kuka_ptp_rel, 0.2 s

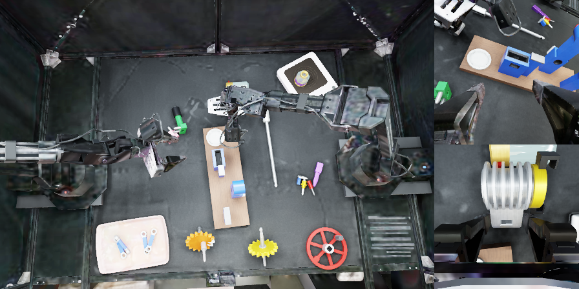R joints -21 30 -3 -12 62 -102, 207 -42 31, 17 -5 -99, -1 -100 5, 42. L joints 7 -25 61 -30 -5 10, 48 128 160, 14 -83 -53, -90 -33 28, 55. Camera -158 24 1053, 23 -1 -97, -4 -100 0

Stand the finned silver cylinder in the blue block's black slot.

R: PTP_REL {A1 0.62, A2 -6.12, A3 9.05, A4 -1.25, A5 -4.08, A6 -3.68}
R: GRIP(0.0)
L: PTP_REL {A1 0.72, A2 0.43, A3 -4.48, A4 -6.07, A5 6.71, A6 1.03}
